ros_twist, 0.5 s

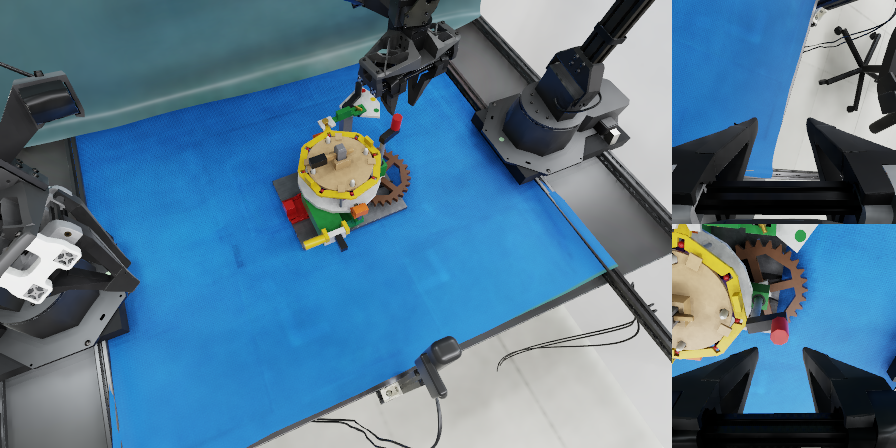R 44 -146 202, -1 -2 -100, 19 -98 1, 35. L -137 268 298, -34 -47 -81, -82 -28 50, 37. Camera -331 135 646, 42 -20 -89, -39 -92 2

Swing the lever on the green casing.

right_twist: {linear: {x: 0.038, y: 0.010, z: 0.012}, angular: {x: 0.00, y: 0.00, z: 0.71}}
right_gripper: {position: 0.036}
left_twist: {linear: {x: 0.000, y: 0.000, z: 0.000}, angular: {x: 0.00, y: 0.00, z: 0.00}}
left_gripper: {position: 0.038}
